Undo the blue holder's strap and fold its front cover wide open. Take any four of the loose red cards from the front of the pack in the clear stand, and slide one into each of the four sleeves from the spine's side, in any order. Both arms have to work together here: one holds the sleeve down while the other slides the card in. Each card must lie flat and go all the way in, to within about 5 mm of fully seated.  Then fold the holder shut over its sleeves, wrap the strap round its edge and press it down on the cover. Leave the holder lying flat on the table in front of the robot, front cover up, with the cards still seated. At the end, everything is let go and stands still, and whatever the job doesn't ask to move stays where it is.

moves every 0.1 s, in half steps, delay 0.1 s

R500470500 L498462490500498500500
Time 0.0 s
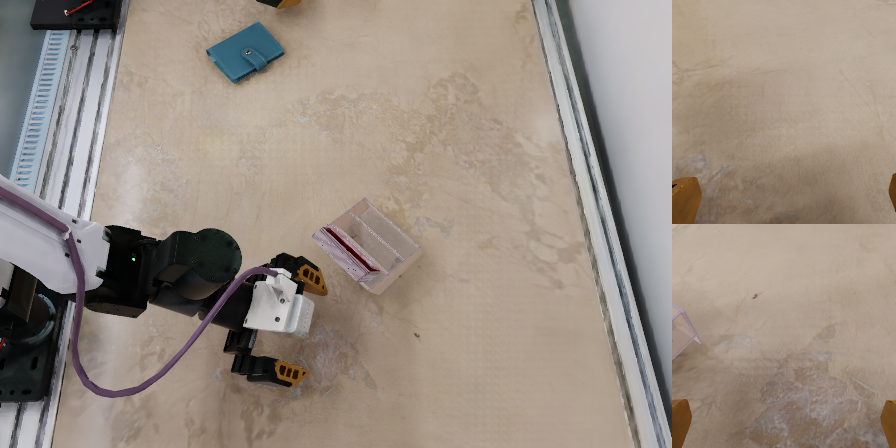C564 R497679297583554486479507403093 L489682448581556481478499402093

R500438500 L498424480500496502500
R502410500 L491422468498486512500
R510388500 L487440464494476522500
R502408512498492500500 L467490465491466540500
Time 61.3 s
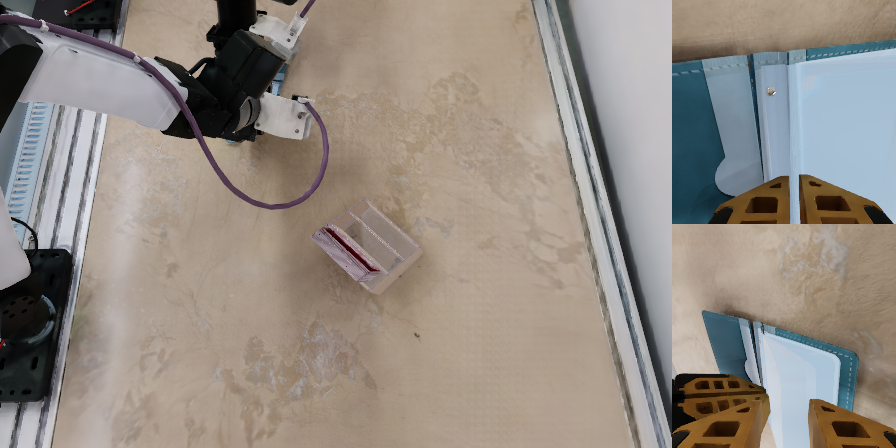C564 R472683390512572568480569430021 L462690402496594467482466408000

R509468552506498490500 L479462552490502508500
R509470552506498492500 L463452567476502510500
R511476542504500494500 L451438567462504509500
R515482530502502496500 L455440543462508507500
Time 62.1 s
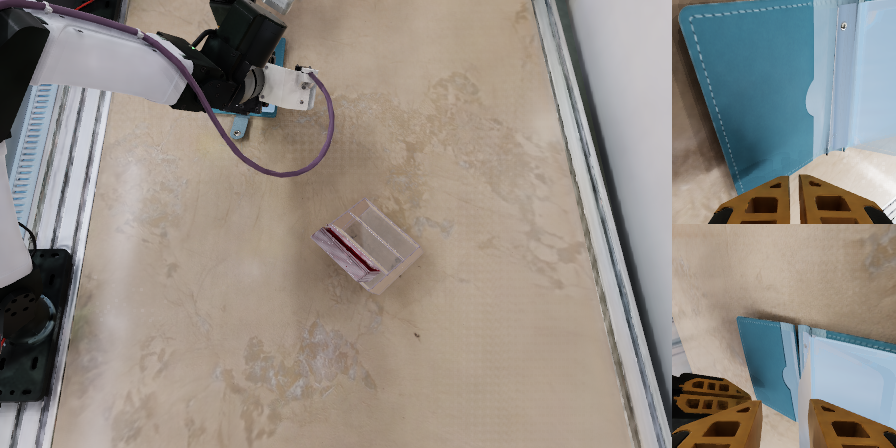C564 R473679400511570571483572432021 L458685420492586450487449415000

R513496540498504496500 L506462518460510503500
R515500538498504496500 L510458506466510499500
R519502540500506494500 L504458494474508498500
R523500544502506490500 L502460490480506500500
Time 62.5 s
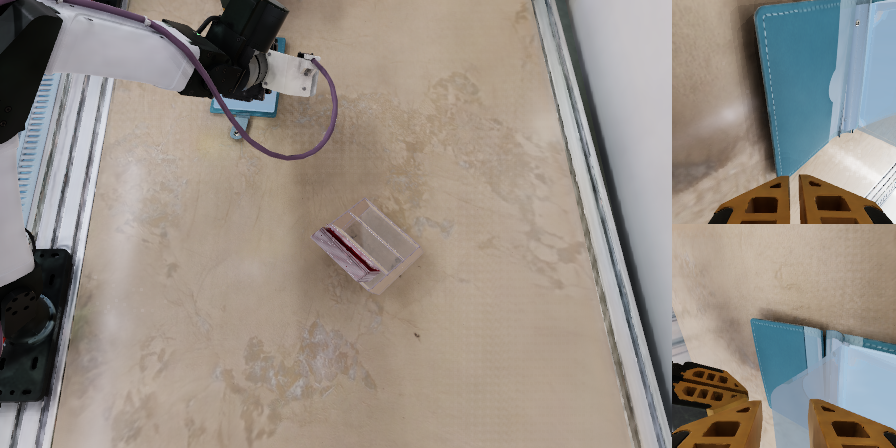C564 R473679406510569571484572432021 L459684426489579440487439422000

R521506542502506490500 L500464488484502502500
R519512538502506490500 L502466490484500502500
R517512530502506492500 L502468490486500502500
R516518524500506494500 L502470492486500502500
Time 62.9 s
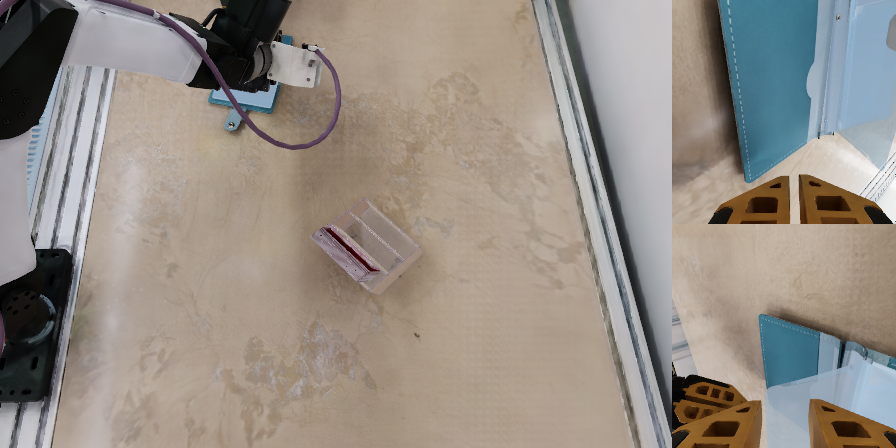C564 R475680410512568572484573434021 L459683425488577438485437424000

R514522520498504494500 L504470492488498502500
R512528518496504494500 L504470492488498502500
R510532516496504496500 L504468492488498502500
R508530510496506496500 L504468492488498502500
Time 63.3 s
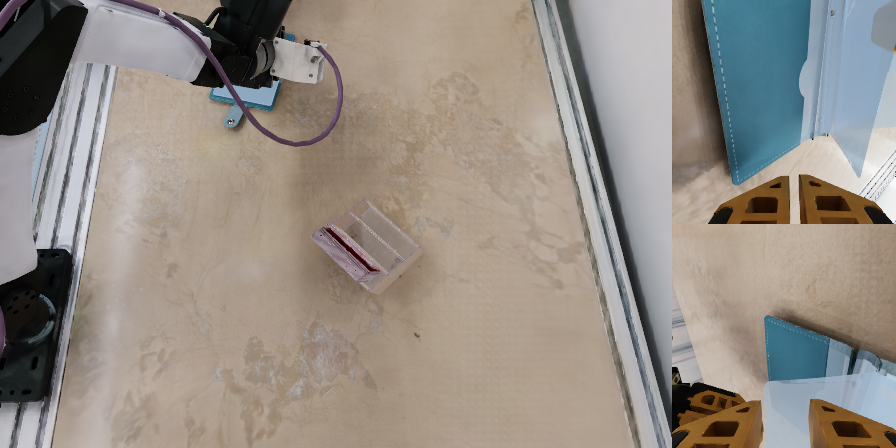C564 R476680413512567574485574435021 L459683425487577438485437424000

R508524506494506496500 L504468492488498502500
R510504508498504494500 L504468492488498502500
R508496506500502494500 L506470494490498500500
R504496502 L504476496492498498500
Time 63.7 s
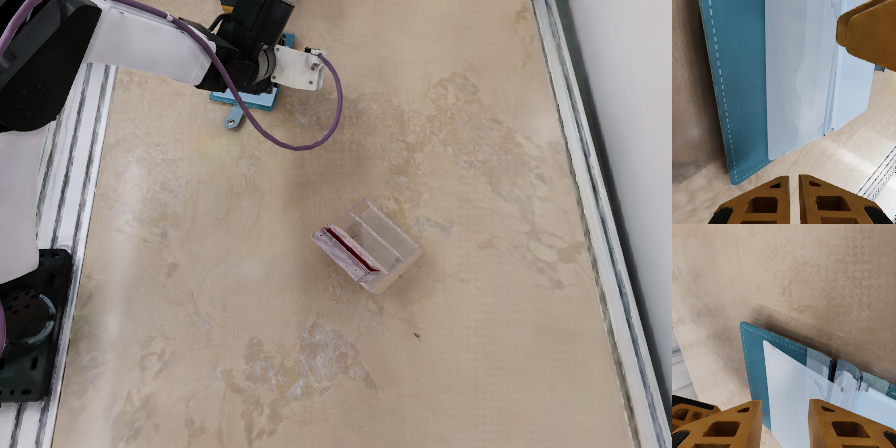C564 R476685413511569572484573433021 L459682425487576437485436425000

R504496502 L500484496
R504496502 L498486498
R504498502 L498486498
R504498502 L498488498
R504496502 L498488498
R504496502 L498488498
R504498502 L498488498
R504498502 L498488498
R504496502 L498488498
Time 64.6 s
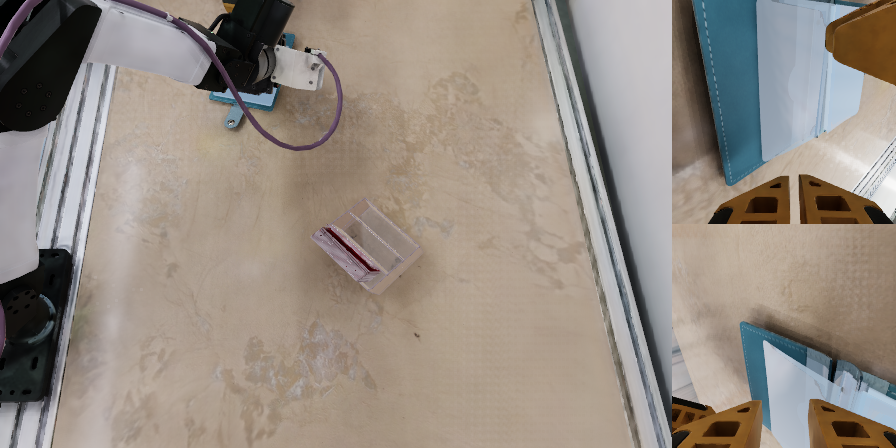C564 R476685413511569572484573433021 L460681425488575435486434426000

R504496502 L498490498
R504498502 L500490498
R504498502 L500492500
R504498502 L500494500
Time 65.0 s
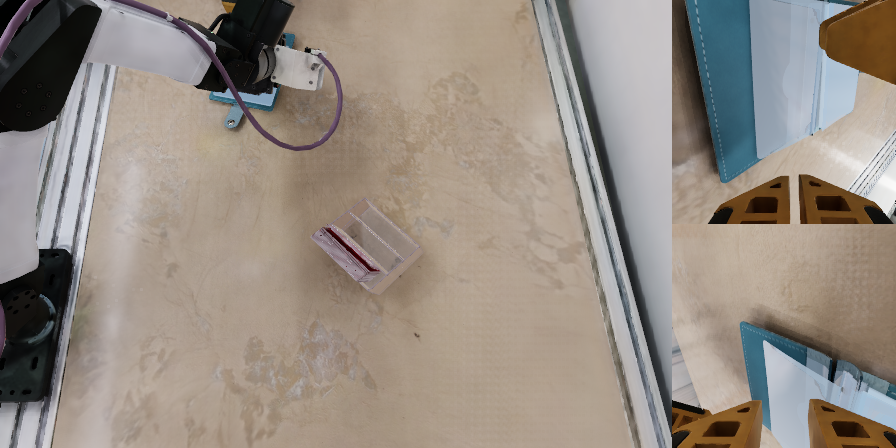C564 R476685413511569572484573433021 L459681425488575434486433427000

R504498502 L502496500
R504498502 L502496500
R502498502 L502496500
R502498502 L502496500
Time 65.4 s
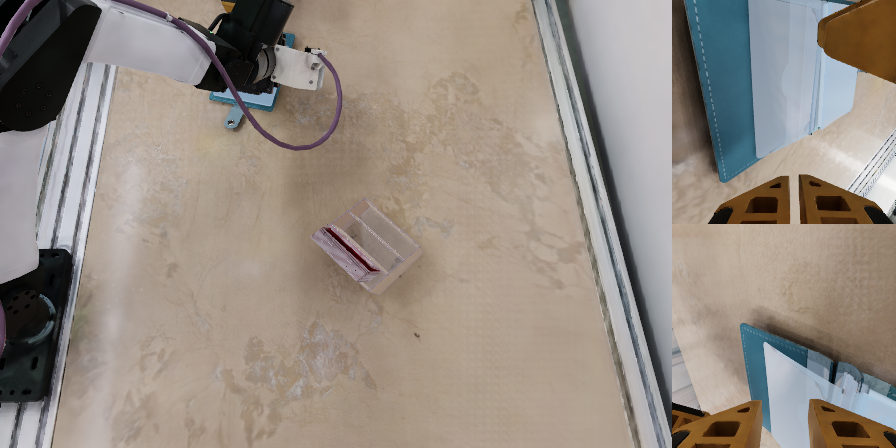C564 R476685413512569572484573433021 L459680425488574434486433427000

L502496500
L502496500
hold
hold
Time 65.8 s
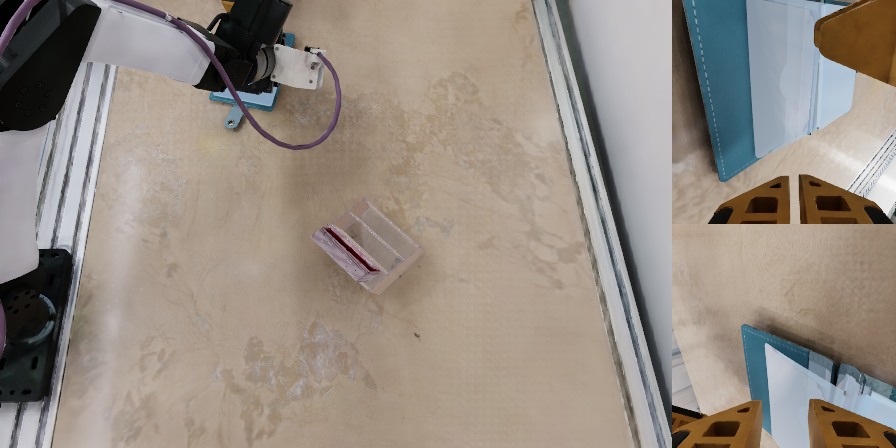C564 R476685413513568572484573433021 L459680425488575434486433427000

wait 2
R498474482498498500500
R497450462
R495438452498496502500
R503420442496490498500
R517414434492484494500
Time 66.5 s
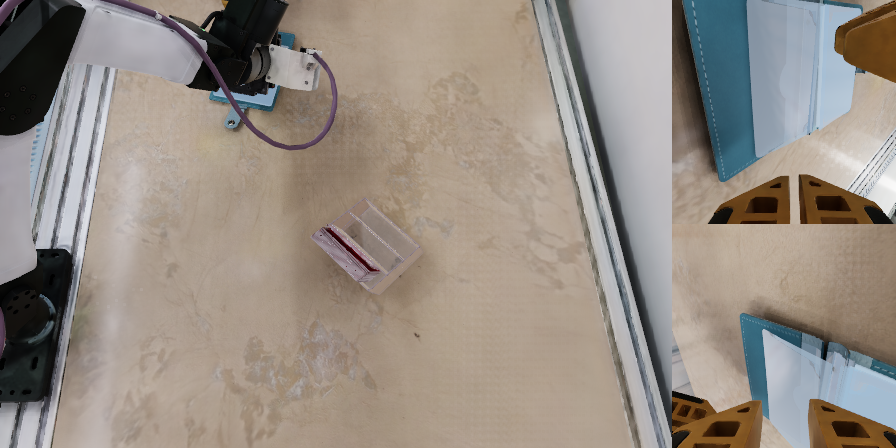C564 R475681410514570570485572432021 L459680425488575434486433427000

R513434442490482498500
R511444436484472498500
R511446432480462496500
R505450442484466496500
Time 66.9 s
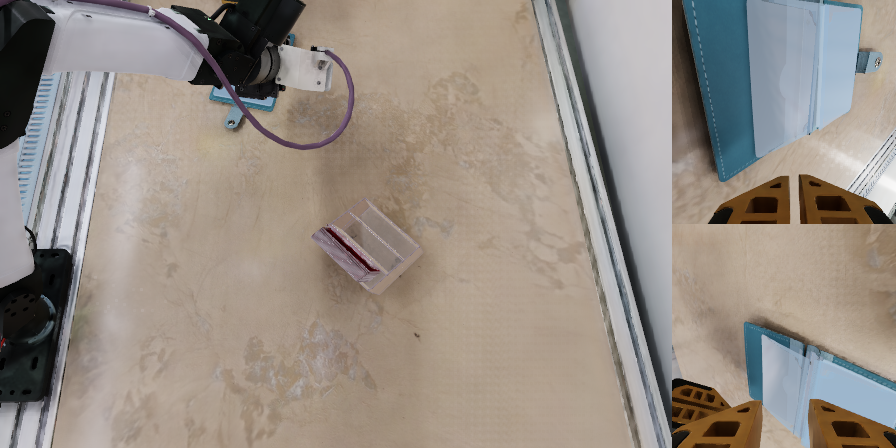C564 R479675400512575565490566426021 L459680425488575434486433427000

R505456432482464496500 L504502502504500498500
R501466422476460498500 L506504502508500496500
R499466436480464500500 L506504502510500496500
R507464428478464498500 L510514502522500494500
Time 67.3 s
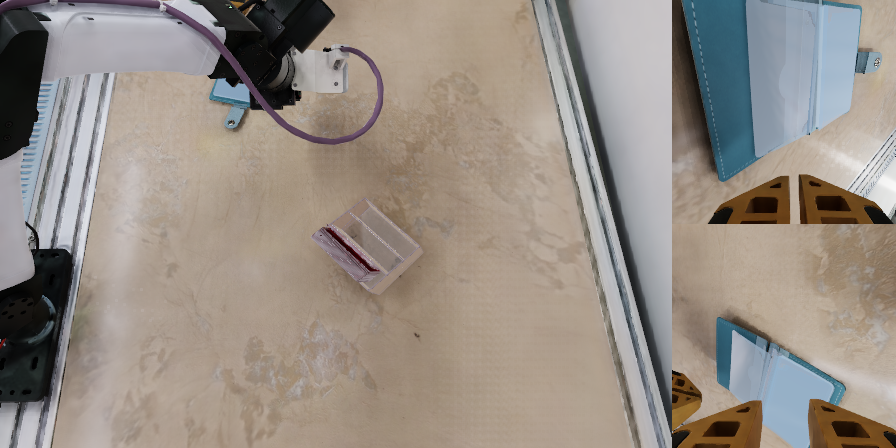C564 R484672391507582557504557418021 L459680425489575434485434427000

R501474418474462500500 L514524502536502493500
R497482428476466502500 L516526502536502491500
R503488418472466501500 L526528504540502487500
R504494410466462503500 L536528509546500483500
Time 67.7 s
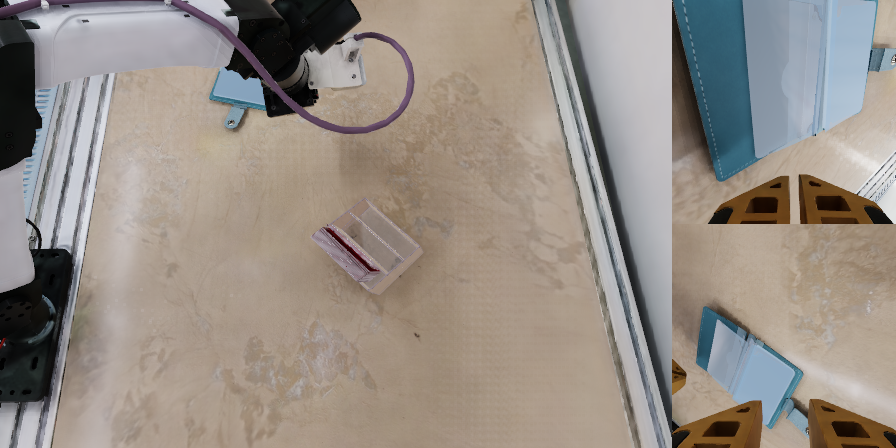C564 R487666382504586551519549415021 L459681424488581443483442421000

R499498422470468505500 L534524507540500485500
R502494414468466503500 L532516509528498485500
R500490406466464503500 L530512513518494486500
R497492420472470505500 L526510510514496488500
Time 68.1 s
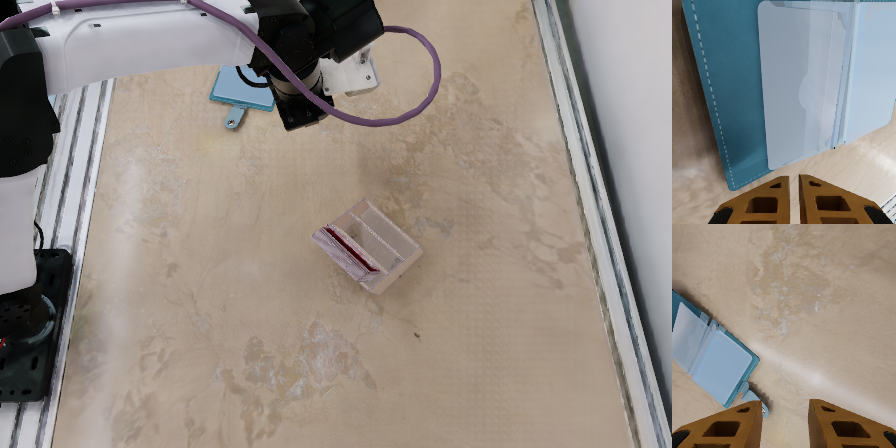C564 R491664372501592540533537413021 L460683423489589455480454414000

R502490412470468505500 L518510506510498492500
R500490404466466505500 L510512504508500496500
R497490420470470505500 L508512504508500496500
R500488410468468505500 L508512504508500496500
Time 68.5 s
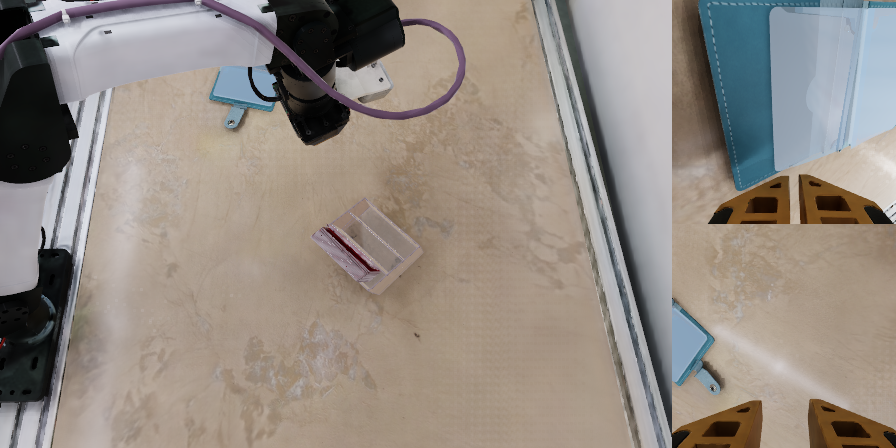C564 R495662362501596528547524415021 L461683424490589456481455413000

R500486404466466505500 L508512504508500496500
R497490418472470507500 L508512504508500496500
R498490410468470507500 L508512504508500496500
R498488406466466507500 L508512504506500496500
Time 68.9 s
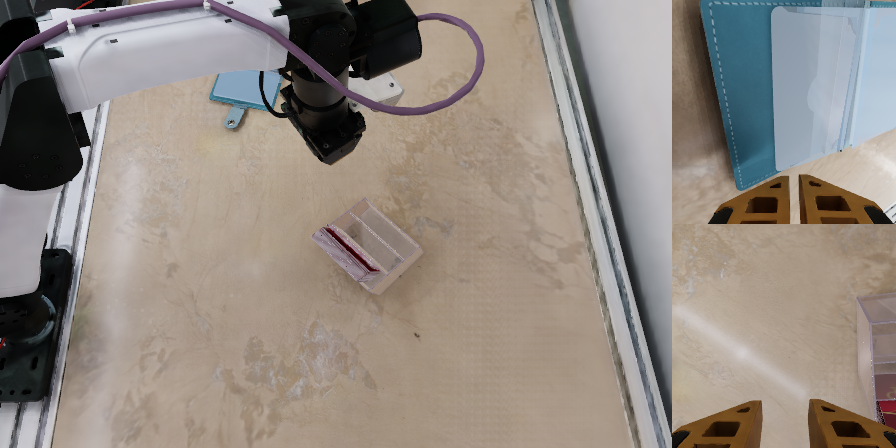C564 R498660352502599516558511420021 L461683424490590457481456412000

R495488420472472507500 L508510502
R497494420476476508500 L506508502
R495500426480480508500 L502508502
R495500432484484506500 L502508500
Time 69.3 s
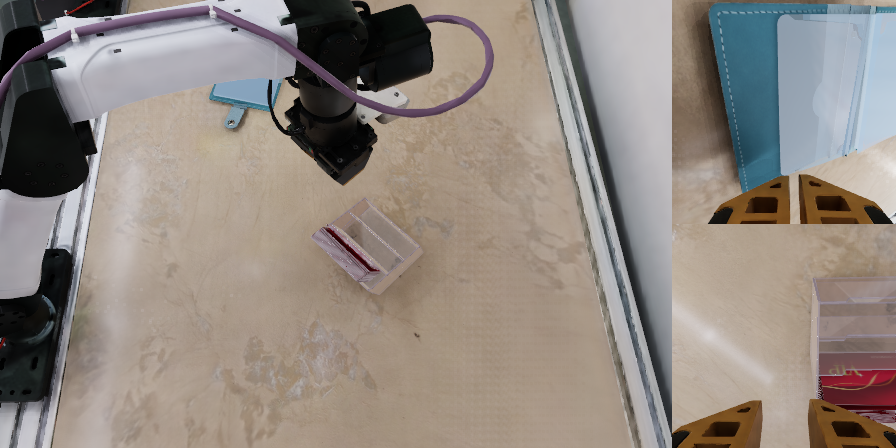C564 R501659342504600505568501427021 L462684425492591458480458412000

R491506440488488508500 L502508500
R485510448492492510500 L500508500
R483510458496496508500 L500508500
R487504464498498506500 L500508500
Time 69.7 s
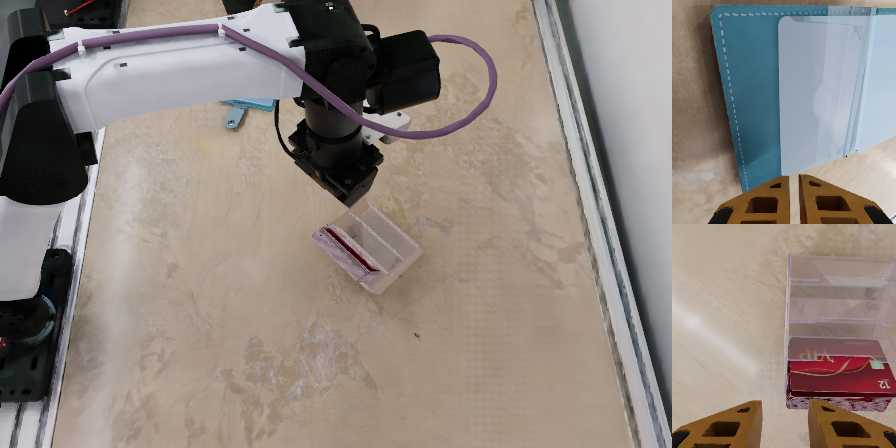C564 R502661335503600500572498430021 L462684425492591458480458412000

R489498468 L500508500
R491490470 L500508500
R489488472 L498508500
R486484478 L498506502
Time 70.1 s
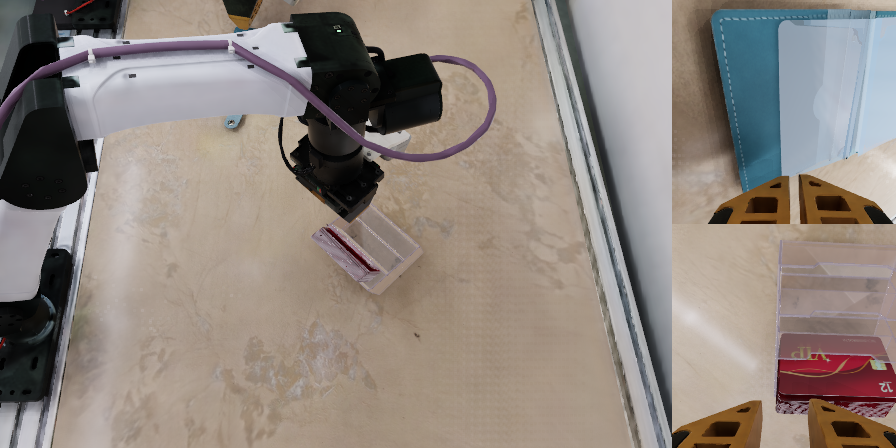C564 R502665333501600499572498431021 L462684424493591459480458412000

R486478482 L496506502
R482476486 L496506502
R480476490502500504500 L496506502
R480476490 L496506502
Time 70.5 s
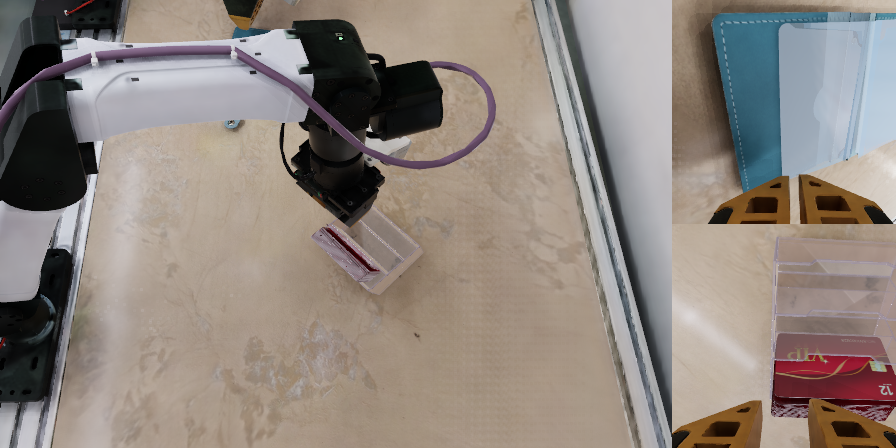C564 R502666332501600499572498431021 L462684424493591459480458412000

R480474490 L496506502
R480474490 L496506502
R480474490 L496506500
R480474490 L496506500
R480474490 L496506500
R480476490 L496506502
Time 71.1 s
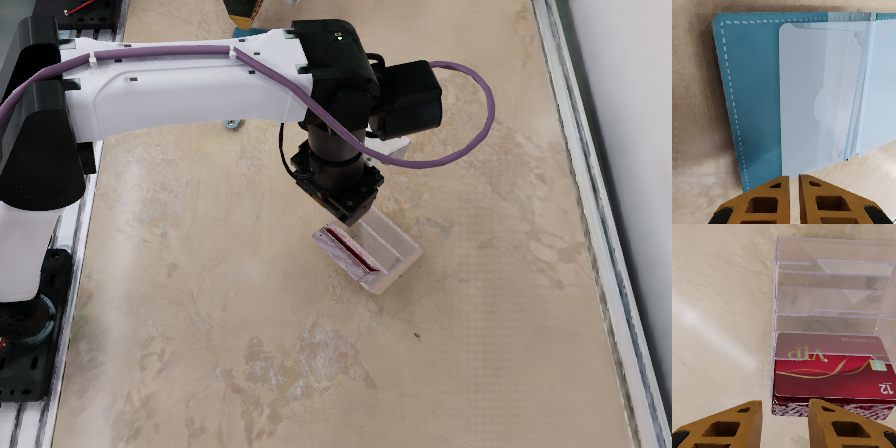C564 R502665332502600499572498431021 L462684424493591459480458412000

R482484490502500506500 L496506502
R486492494500500506500 L496504500
R492500498 L496504500
R496500500 L496504500
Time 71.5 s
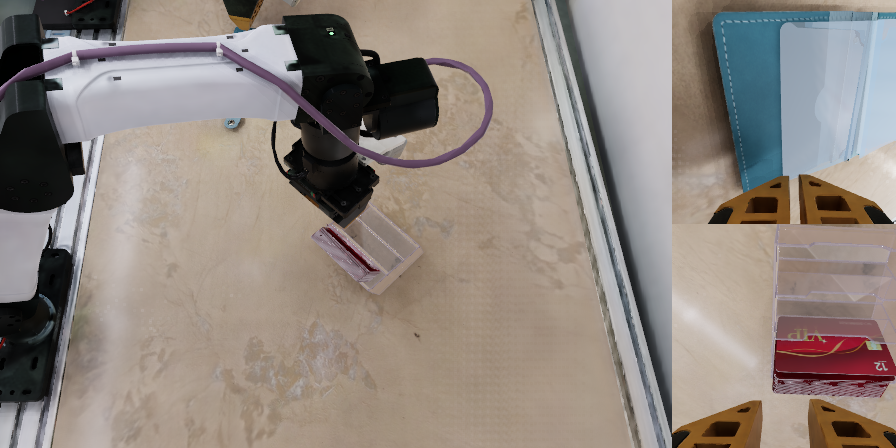C564 R500662330501600499572498431021 L462684424493591459480458411000

L496504500
L496504500
L496504500
L496504502
L496502502
L496502500
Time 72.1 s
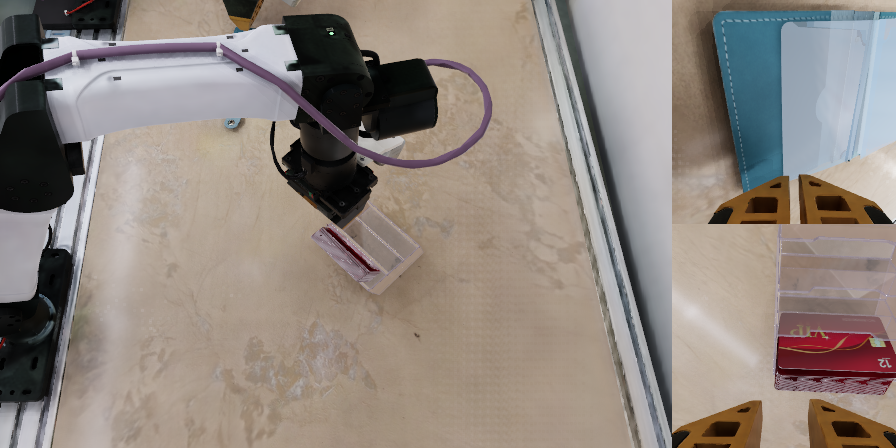C564 R499662330500600498572499431021 L462685424492591459480458411000

hold
R504500504
R502502504
R502504502
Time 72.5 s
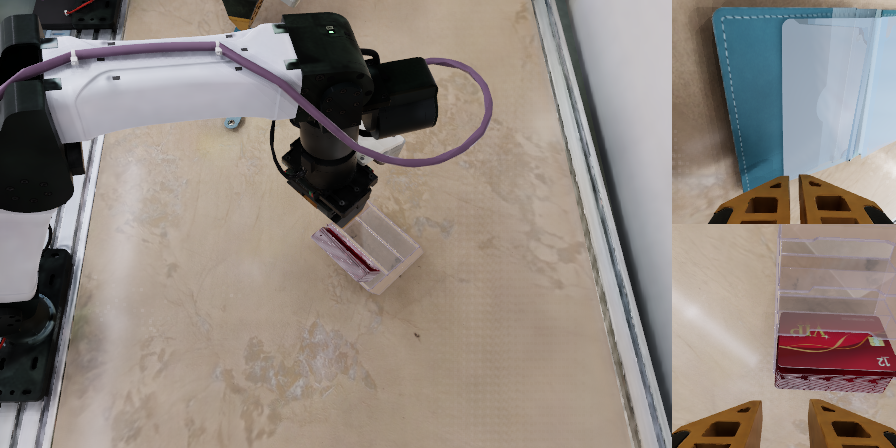C564 R499662330500600499572499431021 L462685425492591459480458411000

R500504502
R500504502
R500504502
R500504502
R500504502
R500504502
R500504502
R500504502
R500504502
R500504502
R500504502
R500504502
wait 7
R504524506500496502500
R508542510500492502500
R508548510500492502500
R508554510500490502500
R508550512502490500500
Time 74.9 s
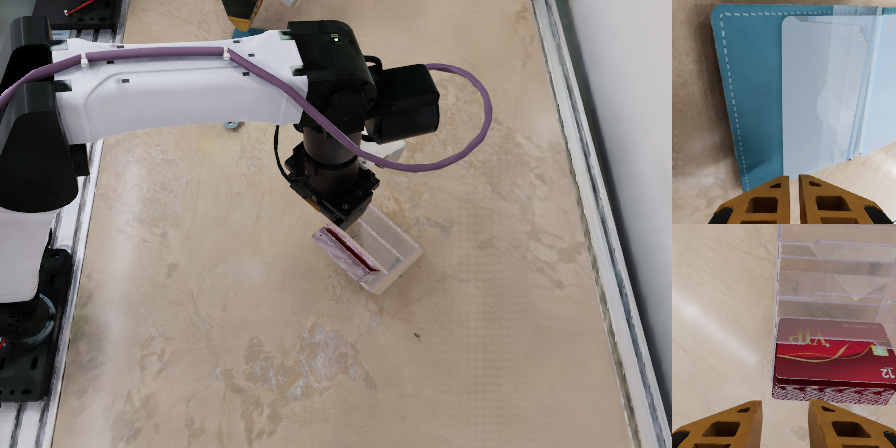C564 R500665330499600498573499432021 L462685424492591459480458411000

R508546514502490498500
R508538514502492498500
R504530508502494498500
R502524504502496496500
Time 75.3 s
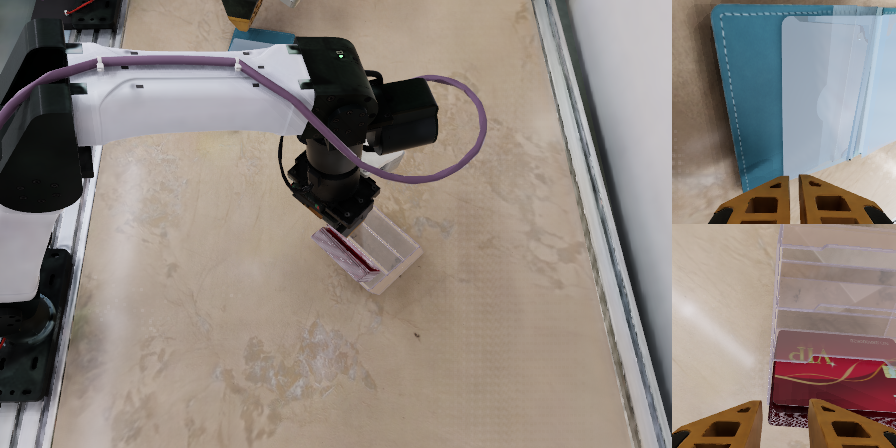C564 R501670330500600499575499434021 L462685424492591459480458411000

R496524500
R496522498
R500512498502496494500
R502504500502496494500
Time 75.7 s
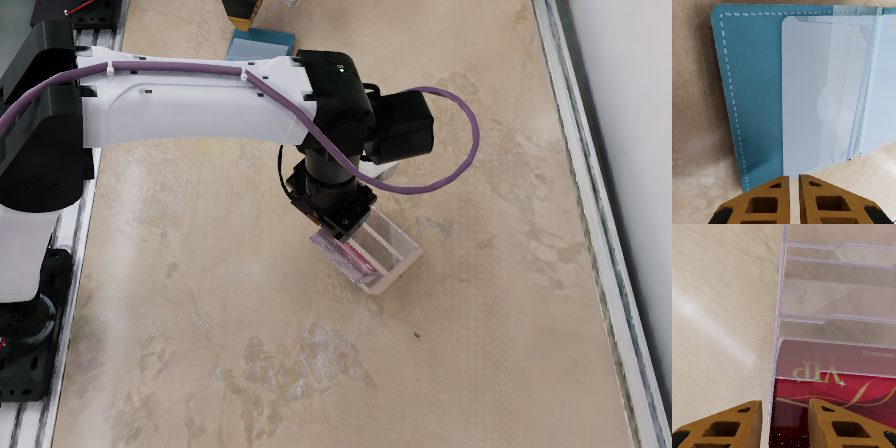C564 R499674330498600498575500434021 L462685424492591459480458411000

R504496502502498494500
R502492502
R500492502502500498500
R498492502
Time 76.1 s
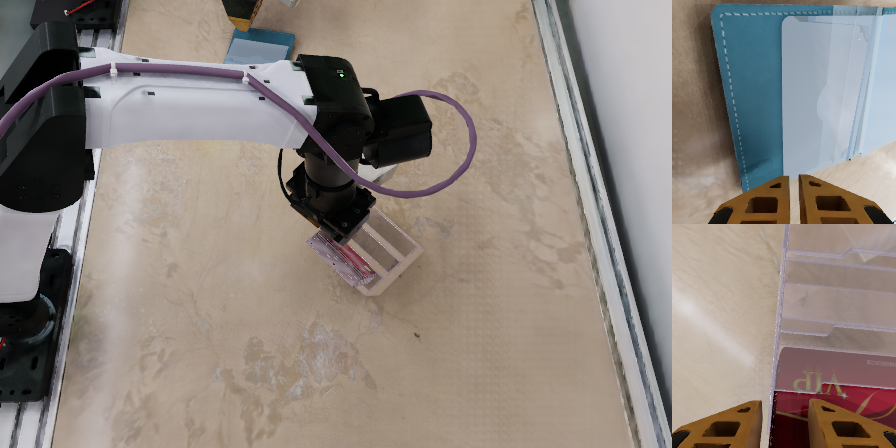C564 R499675330498600499576500435021 L462685424492591459480458411000

R498492502
R498492502
R498492502
R498492500
R500492500
R500492500
R500492500
R498494500
R500492500
R498492500
R498492500
R498494500
R500494500
R500494500
R498494500
R500492500
R498492500
R500494500
R500494500
R500492500
R498492500
R498494500
R498494500
R500492500
R502494494
R506494488
R508494486500498500500
R510494482
R512494478
R510496482
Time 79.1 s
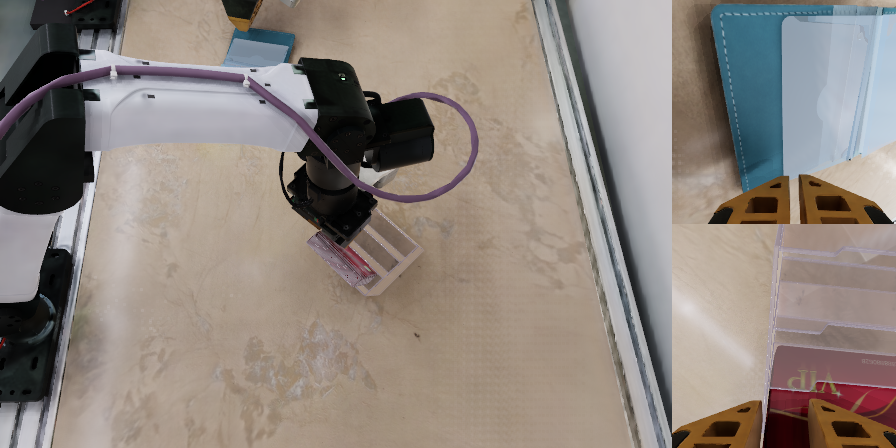C564 R500675329499600499576501435021 L462685424492591459480458411000

R506498488
R504498492
R504498496
R506496498498500498500
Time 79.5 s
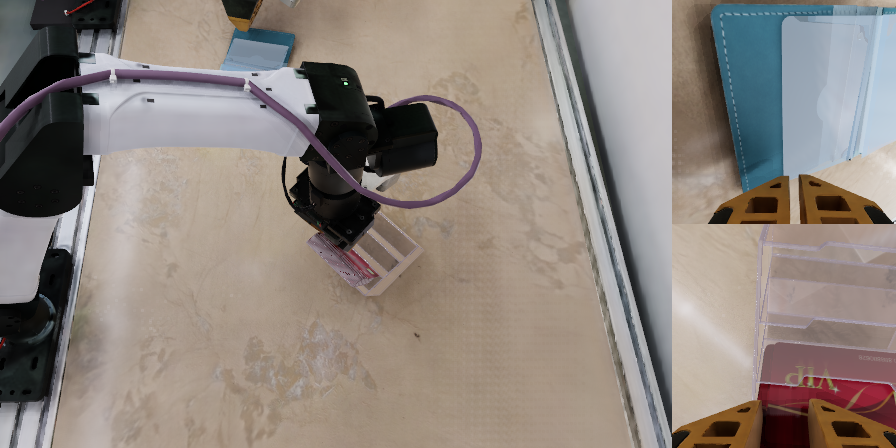C564 R501674328499600500576500435021 L462685424492591459480458411000

R506498496
R504500496
R504500496
R504500496
R504500496
R504500496
R504500496
R504500496
R504500496
R504500498
R504500498
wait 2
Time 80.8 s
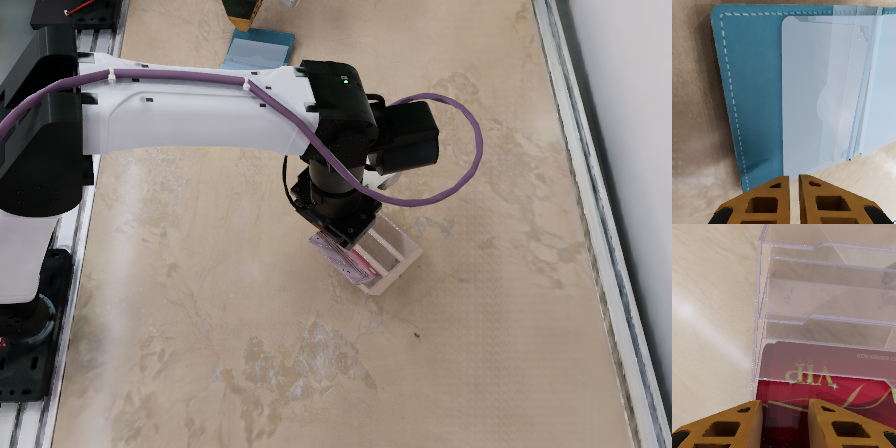C564 R501674328500600500576500435021 L462685424492591459480458411000

hold
R502488500498500504500
R504476504
R502464494
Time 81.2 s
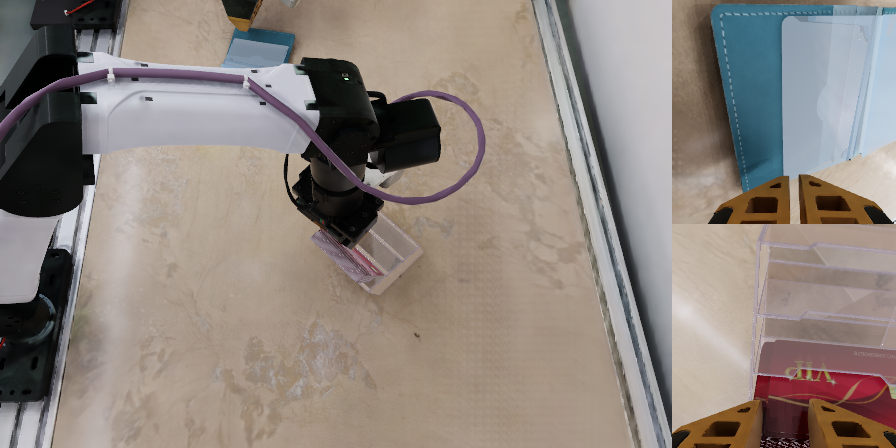C564 R503672329501600500576499435021 L462685424492591459480458411000

R492464482498498508500
R486472476500506512500
R487478472504514512500
R492490478510528508500
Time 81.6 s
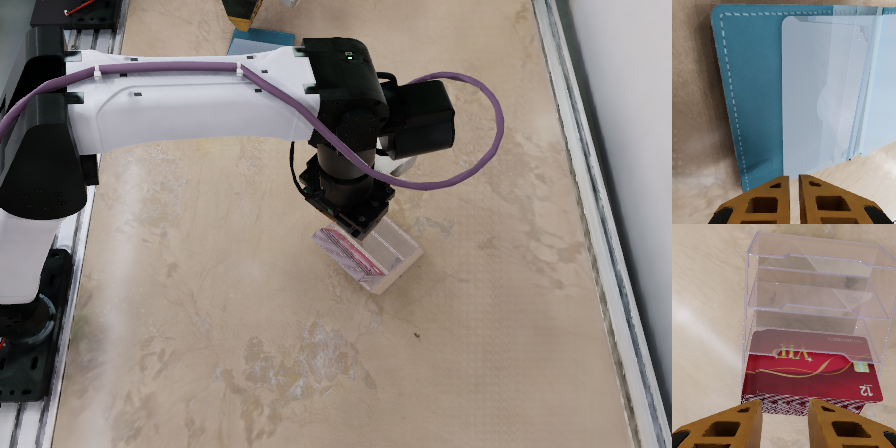C564 R505665327503600501575498434021 L462685424492591459480458411000

R496500484516538506500
R498504492522548504500
R498506496524552504500
R500506500526554504500
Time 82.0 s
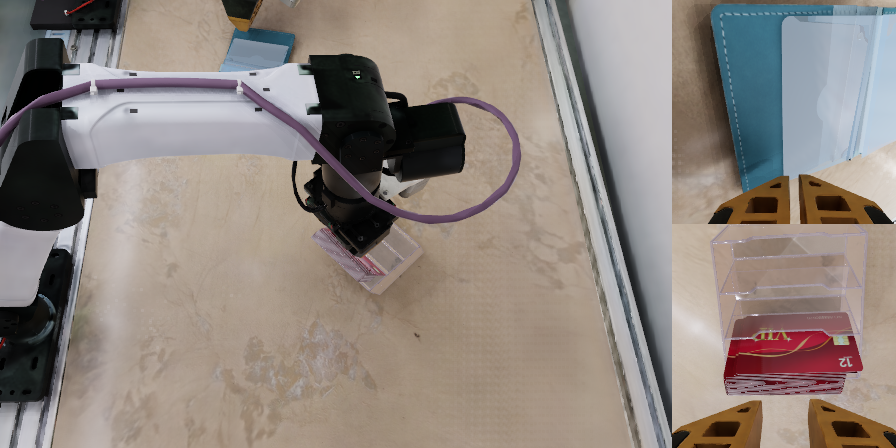C564 R506664322502600504563502422021 L462685424492591459480458411000

R502504502526554502500
R506500502526556498500
R506498502526556498500
R508490502526556496500
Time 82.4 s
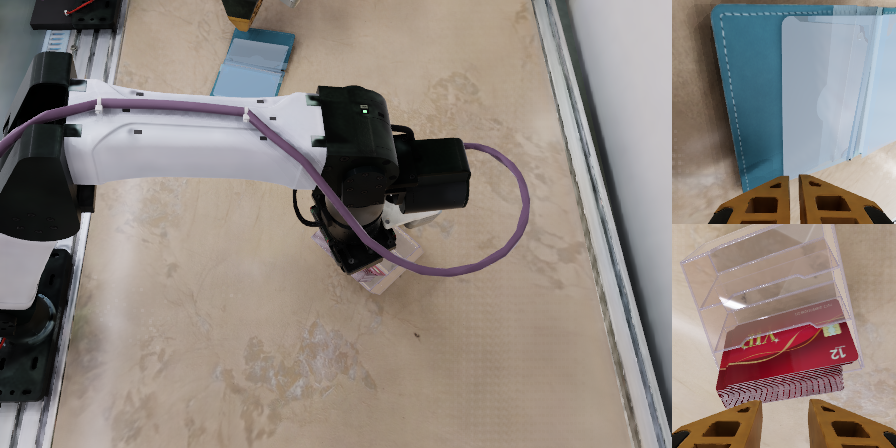C564 R506666319500599512541511410021 L462685424492591459480458411000

R510482502528556493500
R512478502528556491500
R512478502528556491500
R516478502526556490500
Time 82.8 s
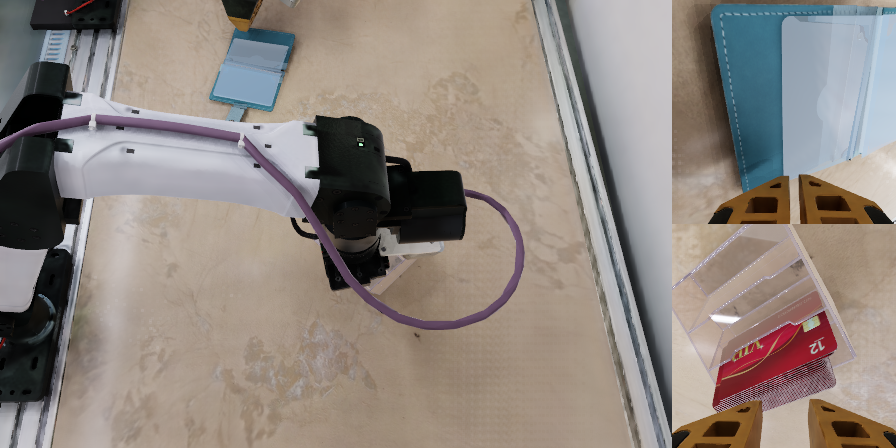C564 R507668317504598520516519403021 L462685424492591459480458411000

R516480502526556492500
R516480502526556492500
R516480502528556493500
R516478500528556491495
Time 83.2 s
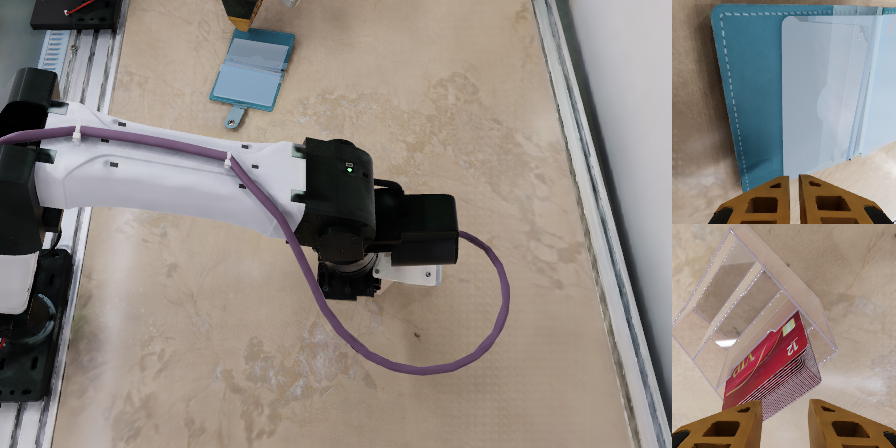C564 R507668315509596526491527404021 L462685424492591459480458411000

R518476500528556491495
R518476500526556488500
R520476498526556488500
R520476498526556488500
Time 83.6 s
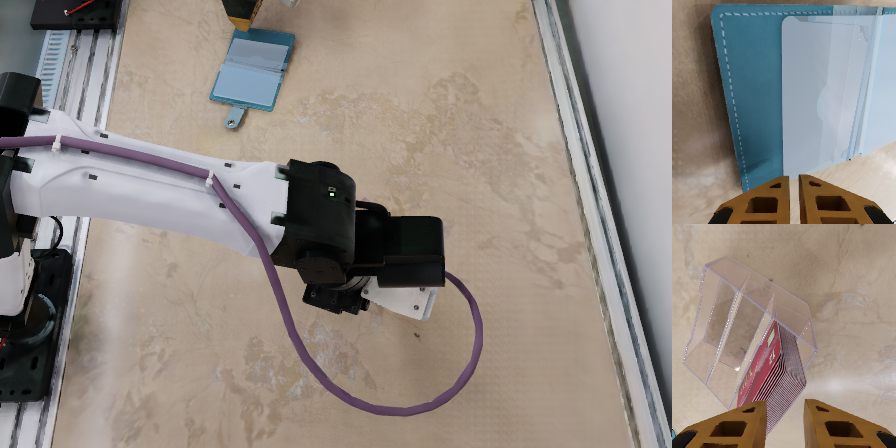C564 R508668313517594530466534413016 L462685424492591459480458411000

R524476496526556488500
R524476496526556488500
R524476498526554488500
R522484502522540490500
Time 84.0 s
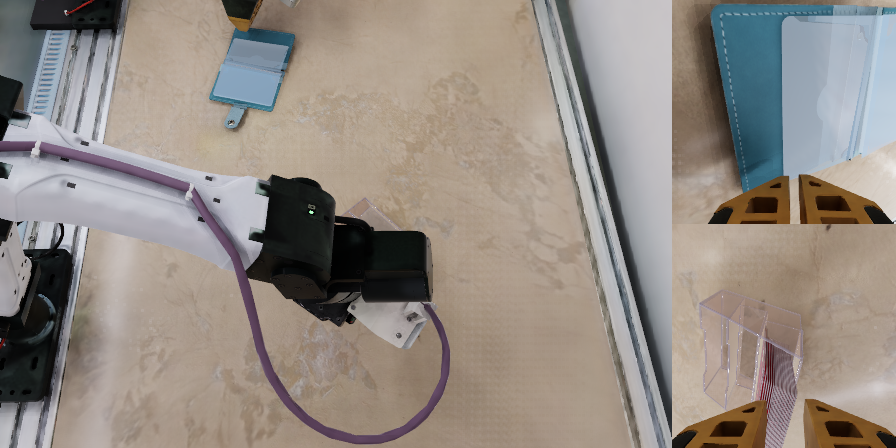C564 R509669310525591532444541428016 L462685424492591459480458411000

R520488506516526490500
R518492510510516490500
R514498512508510492500
R510502512506508492500
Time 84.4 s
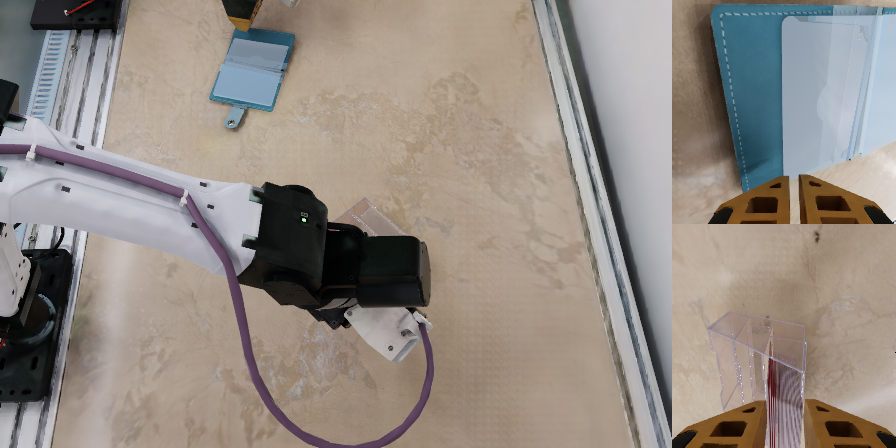C564 R511669310530590532435544438016 L462685424492591459480458411000

R508500510506504492500
R506500510506504494500
R506492508504502492500
R504488508504500492500
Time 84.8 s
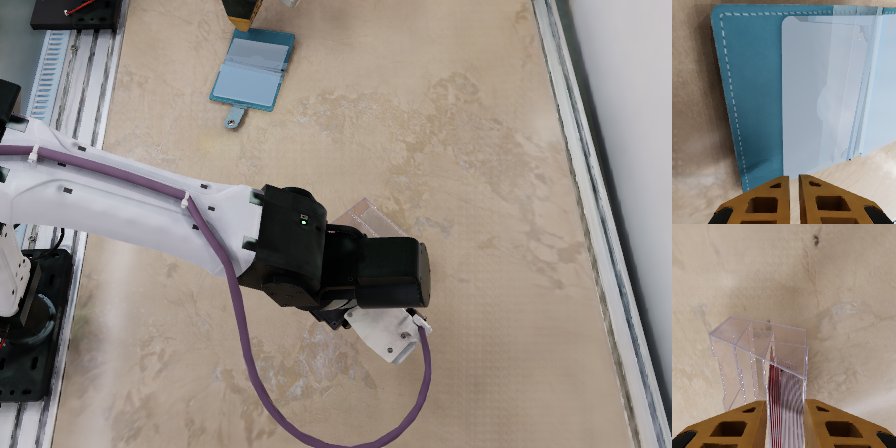C564 R512670310531589532434545439016 L462685424492591459480458411000

R504488508504500492500
R504488508504500492500
R504488510504500492500
R504488510504500492500
R504488510504500492500
R504488508504500492500
R504488508504500492500
R502488508504500494500
R502488508504500494500
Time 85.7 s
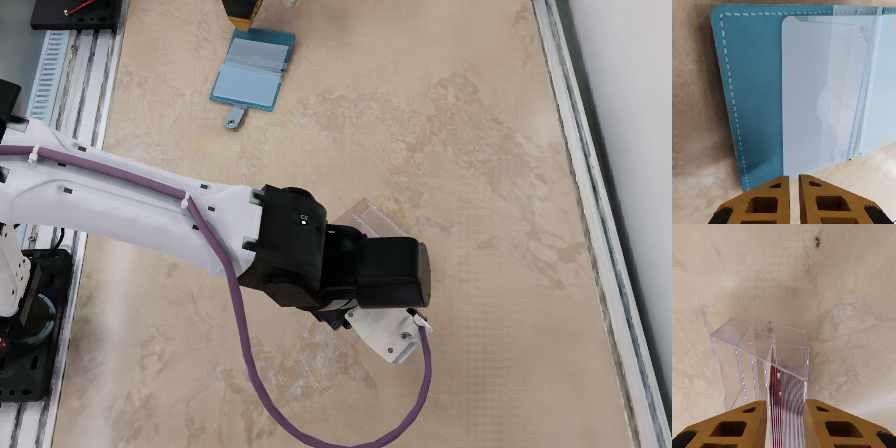C564 R512670310532589532434545439016 L462685424492591459480458411000

R502488508504500494500
R502488508504500494500
R502488508504500494500
R502488508504500494500
R500490508504500494500
R502490506504500496500
R502490504
R504494504
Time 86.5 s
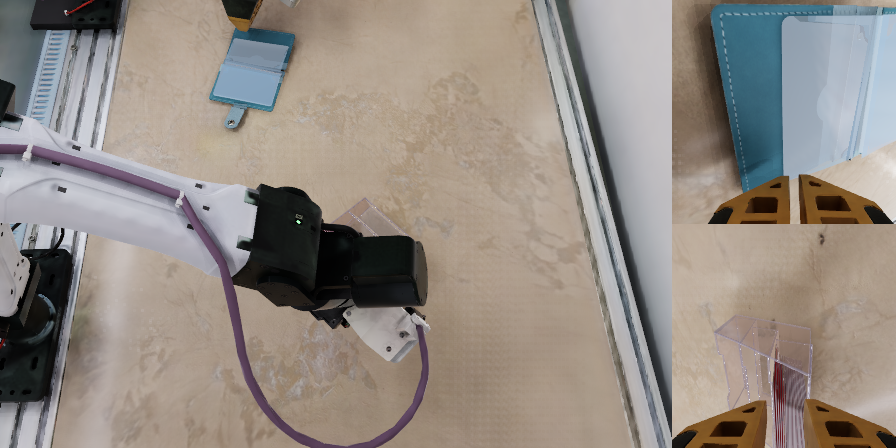C564 R512669310533588533435547440016 L462685424492591459480458411000

R504494502
R504494502
R504494502
R504494502
R504494502
R504494502
R504494500
R502494500
R508506502498502498500
R512516504
R510516504
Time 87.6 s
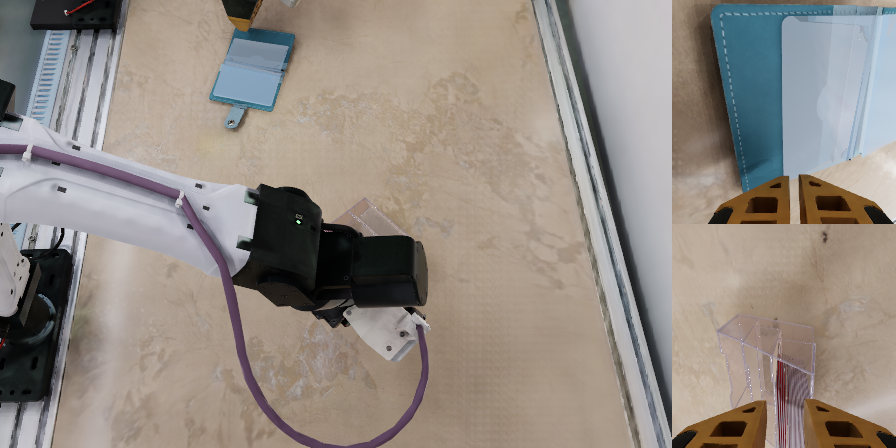C564 R512669310534588534435548441016 L462685424492591459480458411000

R508524508
R506532510
R504534508
R502540508496500506500
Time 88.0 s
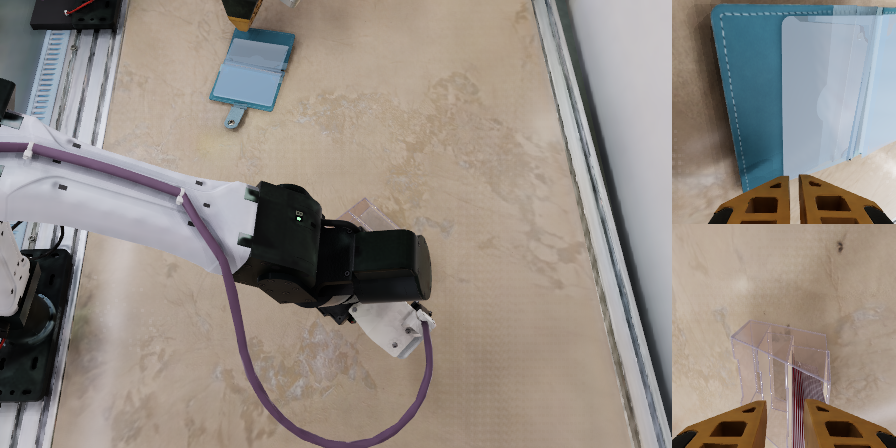C564 R515668311537587534436550441016 L462685424492591459480458411000

R502546506496500508500
R500550506496500508500
R498550504496500510500
R496550500496502510500
